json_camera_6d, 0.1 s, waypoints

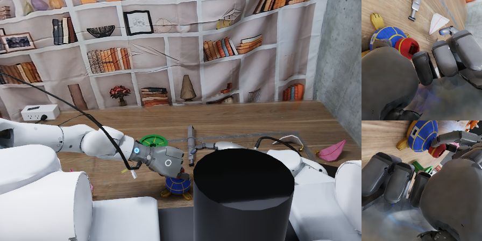R 62 147 977, -86 51 -7, 27 34 -90, 96, tips -46 -118 228, -46 -234 226, -7 -148 128, 12 -151 122, 32 -151 116. L -15 177 1006, 18 21 96, 98 -2 -18, 53, tips -47 138 233, -47 201 233, -12 147 136, 10 149 133, 29 151 125. Camera 813, 0 -81 -59
{"right": {"position": [0.062, 0.147, 0.977], "rotation": [0.439, 0.792, 0.424, 0.268, 0.335, -0.903], "gripper": 0.096, "thumb": [-0.046, -0.118, 0.228], "index": [-0.046, -0.234, 0.226], "middle": [-0.007, -0.148, 0.128], "ring": [0.012, -0.151, 0.122], "little": [0.032, -0.151, 0.116]}, "left": {"position": [-0.015, 0.177, 1.006], "rotation": [0.016, -0.976, 0.215, 0.983, -0.025, -0.183], "gripper": 0.053, "thumb": [-0.047, 0.138, 0.233], "index": [-0.047, 0.201, 0.233], "middle": [-0.012, 0.147, 0.136], "ring": [0.010, 0.149, 0.133], "little": [0.029, 0.151, 0.125]}}

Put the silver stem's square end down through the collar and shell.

{"right": {"position": [0.061, 0.147, 0.977], "rotation": [0.431, 0.798, 0.422, 0.261, 0.337, -0.905], "gripper": 0.096, "thumb": [-0.046, -0.118, 0.228], "index": [-0.046, -0.234, 0.226], "middle": [-0.007, -0.148, 0.128], "ring": [0.012, -0.151, 0.122], "little": [0.032, -0.151, 0.116]}, "left": {"position": [-0.022, 0.164, 0.964], "rotation": [0.017, -0.976, 0.219, 0.984, -0.022, -0.176], "gripper": 0.056, "thumb": [-0.047, 0.138, 0.233], "index": [-0.047, 0.200, 0.233], "middle": [-0.012, 0.147, 0.136], "ring": [0.010, 0.149, 0.133], "little": [0.029, 0.151, 0.125]}}
